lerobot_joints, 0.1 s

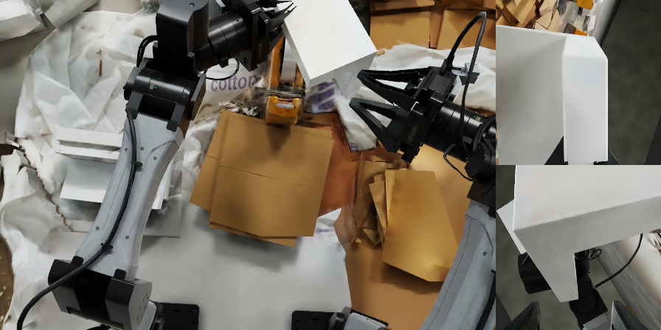R joints -18 91 106 -69 -74 65, 348 -133 422, 45 86 -22, -50 4 -86, 42. L joints -14 104 101 -16 40 -97, 482 -38 367, 55 -79 -26, 42 0 91, 11. Camera 148 2 983, 17 1 -98, 5 -100 0
{"right_j1.pos": -18.2, "right_j2.pos": 90.6, "right_j3.pos": 106.2, "right_j4.pos": -69.3, "right_j5.pos": -73.9, "right_j6.pos": 65.2, "right_grip.pos": 43, "left_j1.pos": -13.6, "left_j2.pos": 104.0, "left_j3.pos": 100.9, "left_j4.pos": -16.4, "left_j5.pos": 40.2, "left_j6.pos": -97.2, "left_grip.pos": 12}

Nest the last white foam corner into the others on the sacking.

{"right_j1.pos": -22.5, "right_j2.pos": 95.2, "right_j3.pos": 113.8, "right_j4.pos": -82.9, "right_j5.pos": -77.5, "right_j6.pos": 46.8, "right_grip.pos": 44, "left_j1.pos": -12.6, "left_j2.pos": 99.5, "left_j3.pos": 97.5, "left_j4.pos": -23.7, "left_j5.pos": 35.0, "left_j6.pos": -93.2, "left_grip.pos": 7}
